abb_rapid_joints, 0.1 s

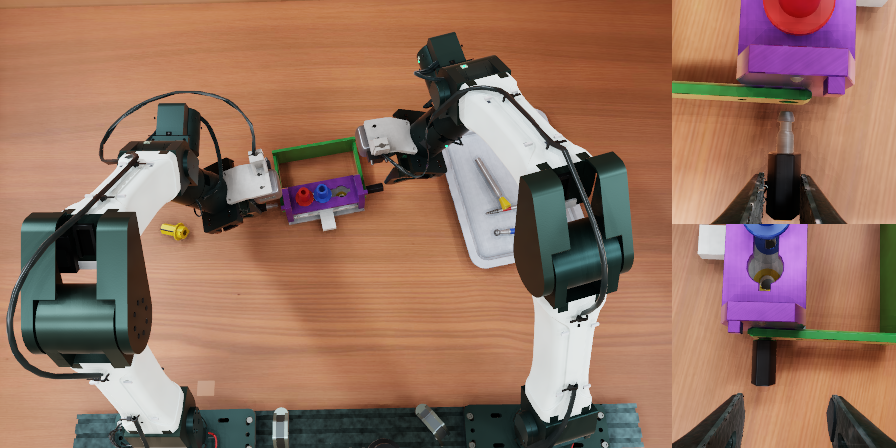R joints 15 126 97 -58 -31 -86, 395 -56 66, -8 50 -86, 98 19 3, 38. L joints -1 109 64 -38 29 77, 345 164 32, 9 -48 -87, -98 -18 0, 14. Camera 17 19 892, 33 1 -95, -2 -100 -2
T_ROB_R: MoveAbsJ [15.4,126.4,97.1,-57.6,-30.5,-85.6], vmax, fine, tool0;
T_ROB_R: g_MoveTo 38.1;
T_ROB_L: MoveAbsJ [-1.4,109.3,63.6,-37.8,29.0,77.1], vmax, fine, tool0;
T_ROB_L: g_MoveTo 14.4;

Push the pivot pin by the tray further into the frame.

T_ROB_R: MoveAbsJ [16.6,127.0,93.8,-55.5,-30.2,-83.8], vmax, fine, tool0;
T_ROB_R: g_MoveTo 38.8;
T_ROB_L: g_MoveTo 0.0;
